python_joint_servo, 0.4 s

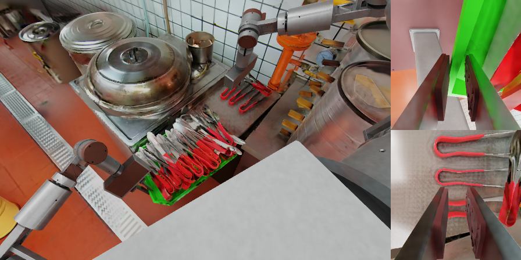R joints 5 48 -27 -82 75 67 31, 550 -542 159, 25 -26 -93, 23 -92 31, 14. L joints -116 -97 146 -75 -51 90 -64, 350 20 -3, -41 -37 -83, 18 -93 33, 12. Torso joints 140. Base. Head -30 56. Camera 53 -30 764, 50 -28 -82, -49 -87 0
right.servo_j([0.093, 0.834, -0.464, -1.437, 1.306, 1.170, 0.537])
right.gripper.move(0.014)
left.servo_j([-2.019, -1.690, 2.547, -1.307, -0.888, 1.563, -1.109])
left.gripper.move(0.012)
torso.move(0.140)
base.move(0.000, 0.000, 0.000)
head.move(-0.522, 0.977)

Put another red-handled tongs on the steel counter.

right.servo_j([0.136, 0.933, -0.419, -1.591, 1.345, 1.248, 0.720])
left.gripper.move(0.000)
